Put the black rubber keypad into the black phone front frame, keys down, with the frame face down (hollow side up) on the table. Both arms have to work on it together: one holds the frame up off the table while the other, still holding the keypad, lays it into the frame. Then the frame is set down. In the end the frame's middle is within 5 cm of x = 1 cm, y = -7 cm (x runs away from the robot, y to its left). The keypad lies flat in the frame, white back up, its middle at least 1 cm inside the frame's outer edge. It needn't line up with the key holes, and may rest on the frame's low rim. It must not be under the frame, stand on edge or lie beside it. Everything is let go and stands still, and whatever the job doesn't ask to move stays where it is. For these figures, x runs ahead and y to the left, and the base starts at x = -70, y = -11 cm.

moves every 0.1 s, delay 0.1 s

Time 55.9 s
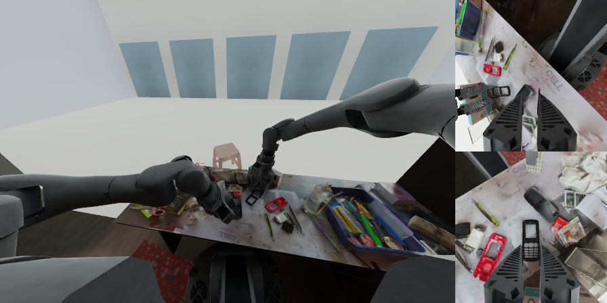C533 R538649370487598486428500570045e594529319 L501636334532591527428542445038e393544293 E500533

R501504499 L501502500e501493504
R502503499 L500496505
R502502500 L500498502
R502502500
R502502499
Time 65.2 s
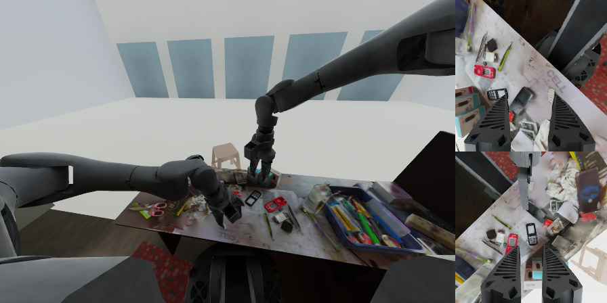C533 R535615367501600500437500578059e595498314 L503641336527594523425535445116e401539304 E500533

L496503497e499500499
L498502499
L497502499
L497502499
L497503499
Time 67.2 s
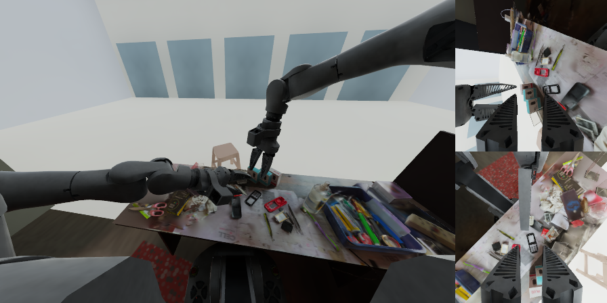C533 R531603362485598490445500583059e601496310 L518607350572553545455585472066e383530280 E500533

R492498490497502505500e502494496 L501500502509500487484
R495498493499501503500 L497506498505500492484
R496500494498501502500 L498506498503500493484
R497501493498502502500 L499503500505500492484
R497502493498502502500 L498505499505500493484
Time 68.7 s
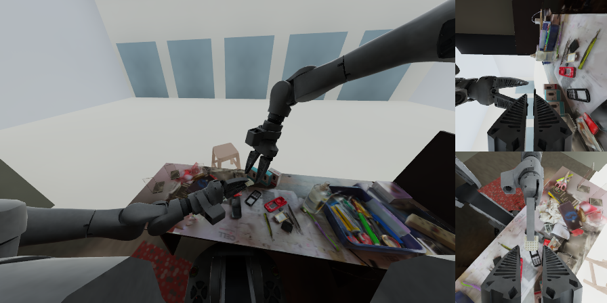C533 R525603355474595485450500586059e603494308 L519605352585506552496600496016e386545280 E500533

R502501500
R502501500
hold
hold
hold
hold
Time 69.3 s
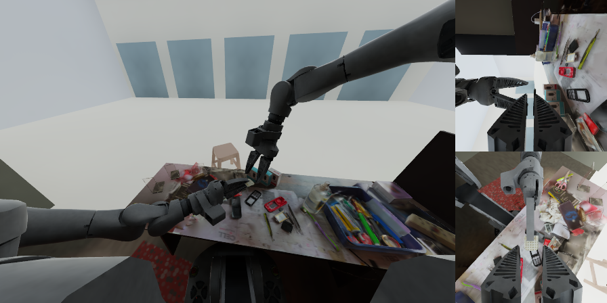C533 R525603355474595485450500587059e603494308 L519605351585506552496600496016e386545280 E500533

hold
R496506498
R492511496
R492511494
R494510495
R494509496
R494509496
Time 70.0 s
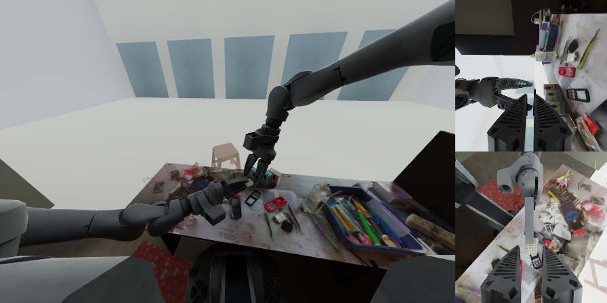C533 R523607354474595485451500587059e602495309 L519605351585506552496600496016e386545280 E500533

R495507496
R495506496
R496504497
R496505497
R496505498
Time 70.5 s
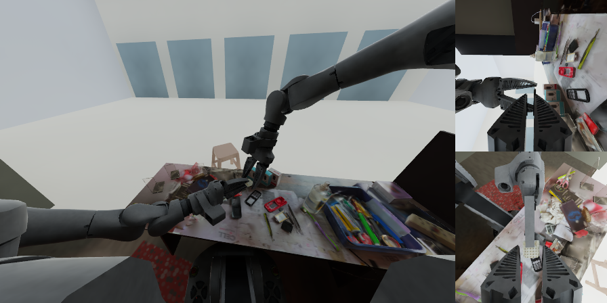C533 R521610353474595485451500587059e601496310 L519605351585506552496600496016e386545280 E500533

R496505498
R497503498
R498502499
R498501499500499500491
R498501499500499500491
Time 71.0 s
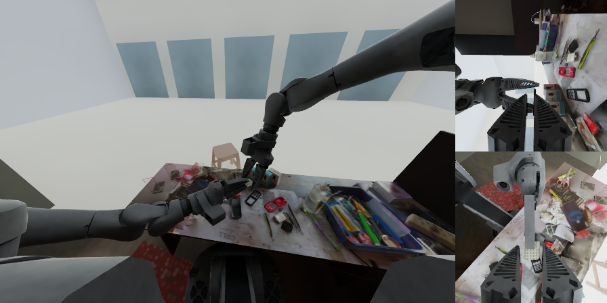C533 R521611352474595485451500587057e601496310 L519605351585506552496600496016e386545280 E500533

R498500499500499500483
R498500499500499500483
R498500499500500500483
R499500499500500500483
R499500499500499500491
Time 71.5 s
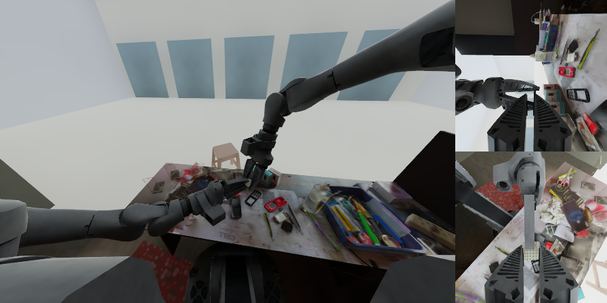C533 R521611352474595485451500587041e601496310 L519605351585506552495600497016e386545280 E500533

R499500499500499501491
R499500500500500501491
hold
hold
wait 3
L500500500500500500514
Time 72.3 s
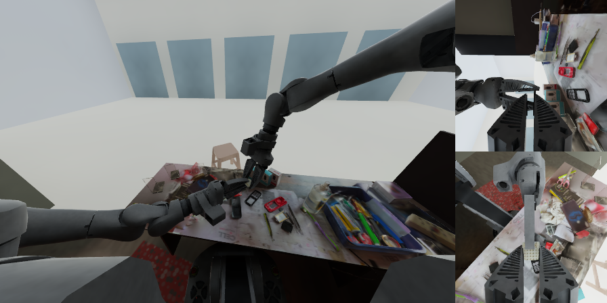C533 R521611352474595485450500587041e601497310 L519605351585506552495600497016e386545280 E500533

L500500500500500500514
L500501500499500501510
L499503500499500501505
L499504500
L500504500
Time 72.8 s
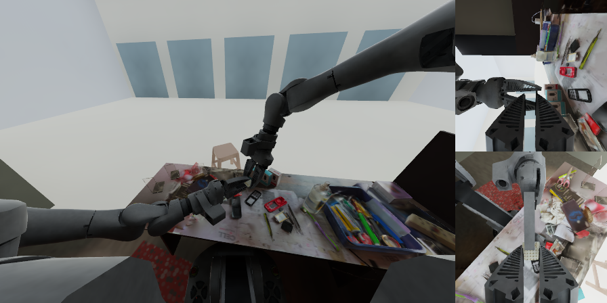C533 R521611352474595485450500587041e601497310 L519604351585505552496600497026e386545280 E500533

L500504500
L499504500499500501519
L499504500499500501519
R498499499 L499505500499500501513
R498498499 L499508500499500501507
R498498499 L499508500499500502506
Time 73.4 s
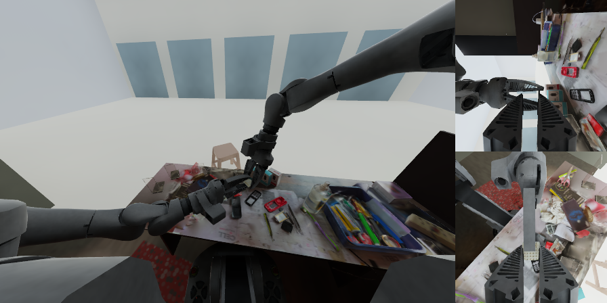C533 R521611353474596485450500587041e601497310 L520603351585503552497600498039e386545280 E500533

R497498498 L499508500498500502506
R497498498 L498508499498500502506
R497498499 L498508500498500502506
R497498499 L499508500498500502505
R498498499 L499509500498500502505
R498498499 L499507500
R498498500499500500483 L499503500
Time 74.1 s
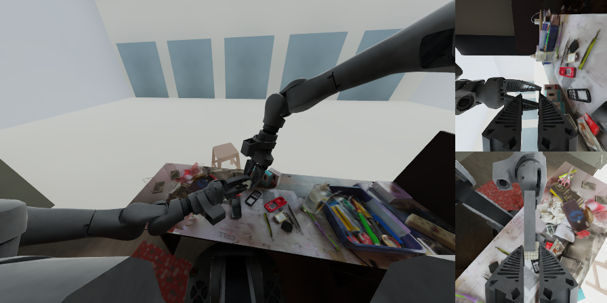C533 R521611352474595485450500587038e601497310 L519605351585506552495600496043e386545280 E500533

R499499500499500500483
R501501502500500500484
R503502501500500499487
R503502501500500499490
R502502502
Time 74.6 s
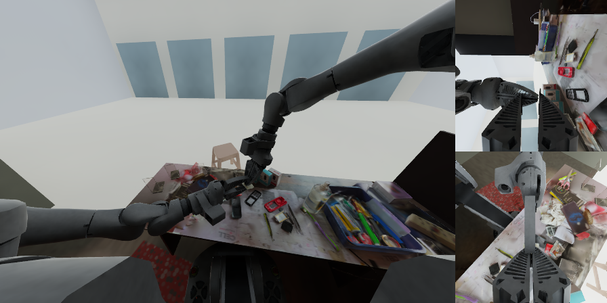C533 R520610352473595484450500586001e600497310 L519606351585507552495600496044e386545280 E500533

R502501502
R502501501
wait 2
R503497502
R505494503
R509487505502502499526
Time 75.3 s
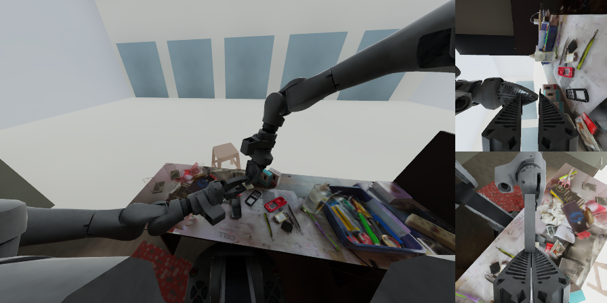C533 R521610352474595484450501587000e600495310 L519605351585507552495600496044e386545280 E500533

R512481506502503497526
R511479501503504494517 L500500500481498488500
R508480496504505492500 L500500500462497477500
R505482492504506491500 L501499499458498475500
R503484492503505492500 L502498499463498478500
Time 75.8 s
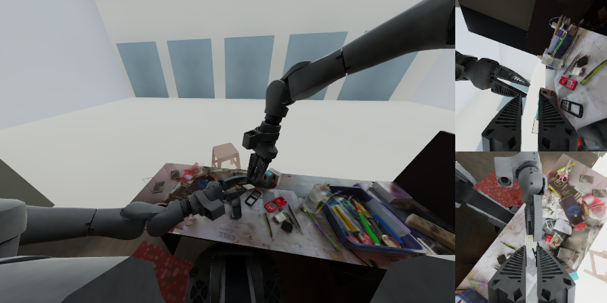C533 R527602352484598490457502590026e599488306 L519606352585507553521587455044e386545281 E500533

R500488493503503495500 L502500498473499484500
R499491494503503496500 L502501498477500487500
R500492493502503496500 L502502498478499487500
R500493494501502497500e497494498 L502501498481499489500
R499494495501502498500e498497499 L502502497483500491500
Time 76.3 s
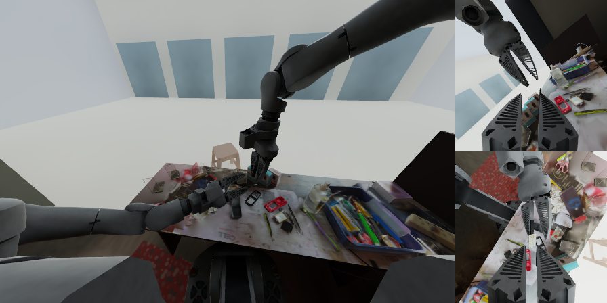C533 R528598349492600495461502592026e596481304 L519606352585507553541554427044e387546282 E500533

R500495495501502498500 L501502497485500492500
R499499496501502498500 L501502498476499486500
R498502497501501498500 L501502498466498480500
R498503497 L502501497472499483500e500508495
R498501498 L502501496488500493500e499505495
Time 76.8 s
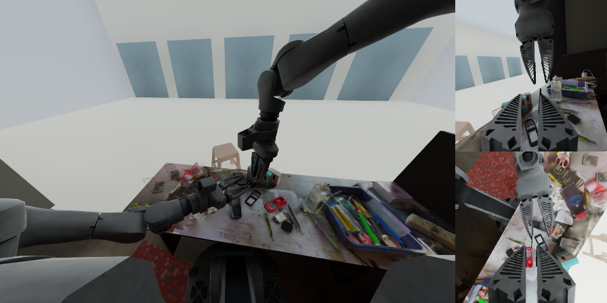C533 R528598348496600497463501593026e594479304 L519605352585508552552503414044e387548282 E500533

R497500498 L502506493496501499500
R497500498 L501504497
R498500498 L501503498
R498499498 L500503499
R498499499 L500503499
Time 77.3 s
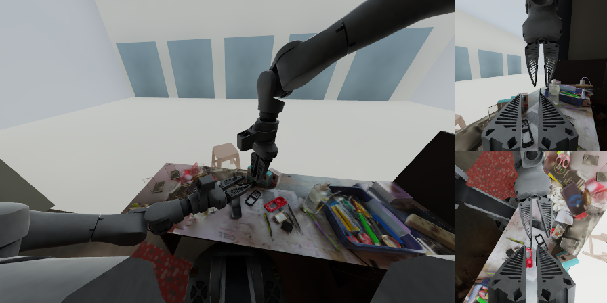C533 R528598347496600497463501593026e594479304 L520606351586508551551499414044e387549281 E500533

L500502499
hold
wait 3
R499509500
R499518499
R499522497
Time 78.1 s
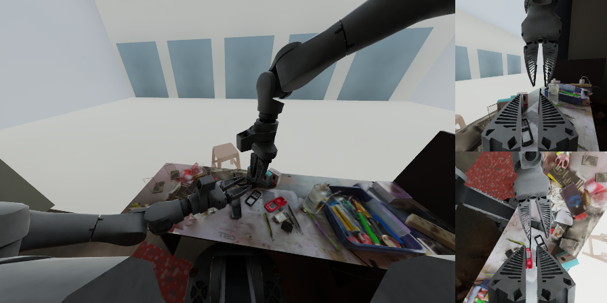C533 R527599348495600498463501593026e593480305 L520606350586508551551499414044e387548281 E500533

R500520496
R501516497
R501514497
R502512498
R502511498
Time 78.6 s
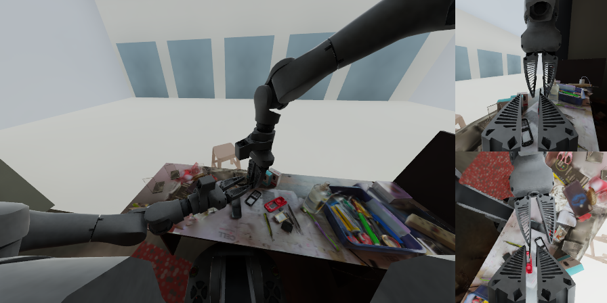C533 R526607347495600497463501593026e592483308 L520606350586508551551499414044e387548281 E500533

R502509498
R502509498
R502507499
R502507498
R502507499
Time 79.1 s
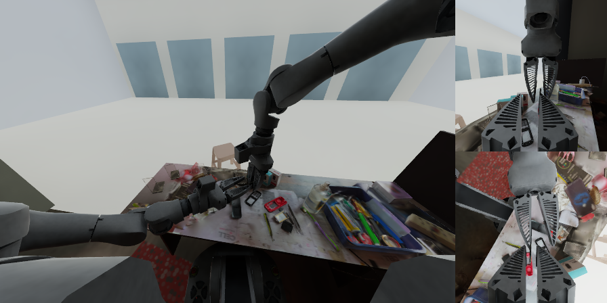C533 R526610347495600497463501593026e592485309 L520606350586508551551499414044e387548281 E500533

R503506499
R503504499e502506502
R503503499e502505502
R502502500500500499492
R501501501501500499492
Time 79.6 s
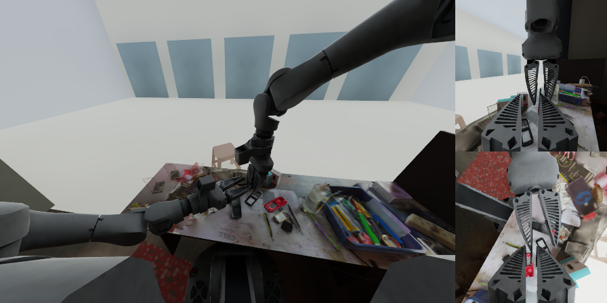C533 R526611346495600497464501593024e592486310 L520606350586508551551499414044e387548281 E500533

R501501501500500500486
R500500500500500500489
R500500501500500500492
hold
hold
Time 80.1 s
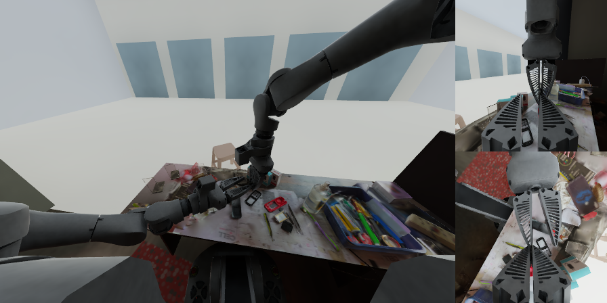C533 R526611346496600497464502593003e592486310 L520606350586508550551499414044e387548281 E500533

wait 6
R500500502 L501500499
R499500503 L501500497
R499500504 L502500496
R499501504 L503500494
R499501504 L503500494
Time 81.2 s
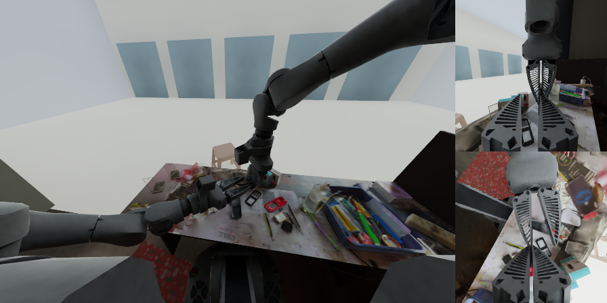C533 R526611347496600496464502593003e592486310 L519606351585509552552499414044e387548281 E500533

R499500503 L503500494
R500499503 L504499494
R500499503 L504499494
R499500503 L503499494
R499500503 L504499494
R500499503 L504499494
R500499503 L504499494
R500499503 L503499494
R500499503 L503499494
R500499503 L504499494
R500500503 L504499494
R500500503 L503499494
R499499503 L503499494
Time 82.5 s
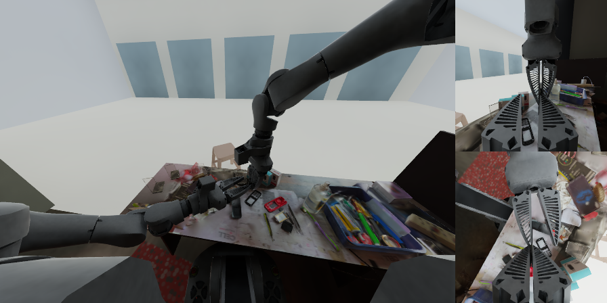C533 R526612347496600496464503593003e591487311 L519607351585509552552499415043e387548281 E500533

R499499503 L503499495
R500500503 L503500495
R499500504 L504500494
R499499505 L504499493
R498499507 L504499492
R498499508 L505499491
R498500507 L505500491
R499499507 L506499491
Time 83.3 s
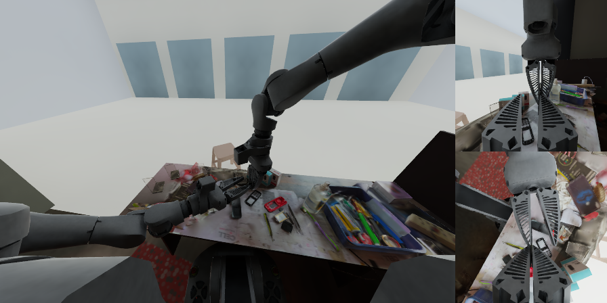C533 R526612347496600495464503593003e591487311 L519607350585509553553499415042e387549281 E500533

R499499507 L506499491
R499499507 L505499492
R499499507 L505499492
R499499507 L506499491
R499499507 L506499491
R499499507 L505499491
R499499507 L505499491
R499499507 L506499492
R499499507 L506499492
R499499507 L505499491
R499499507 L505499491
R498499509502500500504 L506499492
R497499511 L506499492
R498499511 L506499491
R498498510 L506498491
R498498510 L506498490
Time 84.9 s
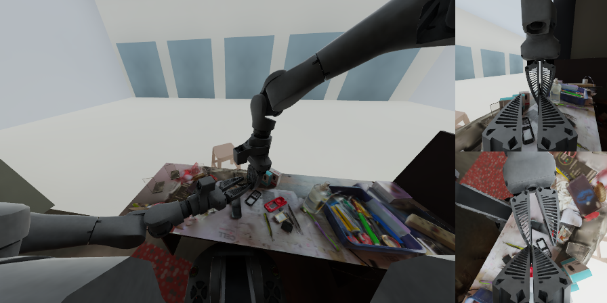C533 R525612347496600494464504593003e590487312 L519607351584509553554499416041e387549280 E500533

R498498510 L506498490
R499498509 L507498490
R499498509 L507498490
R499498509 L507498490
R499498509 L507498490
R499498509 L507498490
R499498509 L507498490
R499498509 L507498490
R499498509 L507498490
R499498509 L507498490
R499498509 L507498490
R498498511 L507498490
R497498513 L507498490
R497498515 L507498490
R497498516 L507498490
R497498515503500501500 L508498489501503499500
R497498515503500501500 L508498489501503499500
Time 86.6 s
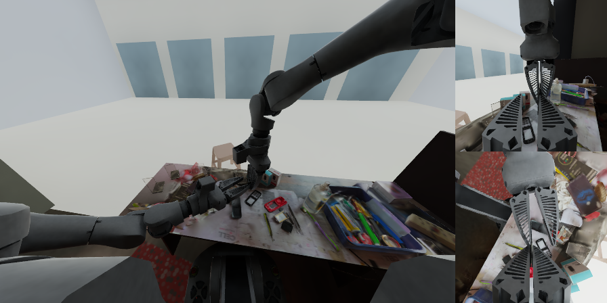C533 R525612348496600493464505593004e589488312 L518607351584509554554499416040e387549280 E500533

R498498514503500501500 L508497488501503499500
R498497513504500500500 L509497488501504500500
R499497512504500500500 L509497487501504500500
R499497512504500500500 L509497487501504500500
R498497513503500501500 L509497488501504500505
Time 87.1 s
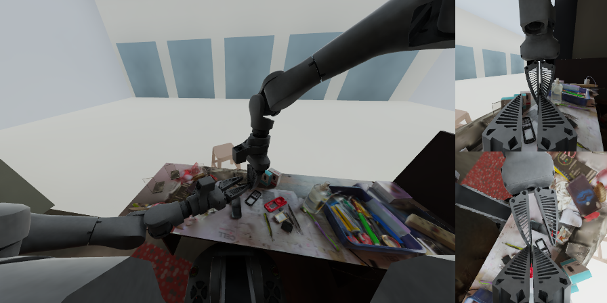C533 R525612348497600493464505593003e589488312 L518607352583509555555499416040e387549280 E500533

R498497513503500501500 L509497488501504500500
R498497513504500501500 L509497488501504500500
R499498513504500501500 L509498488501504500500
R499498513504500501500 L509498488501504499500
R498497513503500500500 L509497488501504499505
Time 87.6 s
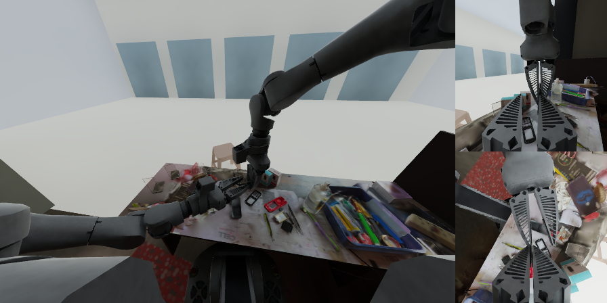C533 R525612348496600494464505593003e589488312 L518607352583509555555499416040e387549280 E500533

R499497512503500500500 L509497487501504500500
R499498512503500501500 L509497487501504500505
R499498512503500501500 L509498487501504500500
R499498512504500500500 L509498487501504500505
R499498512504500500500 L509498487501504500505
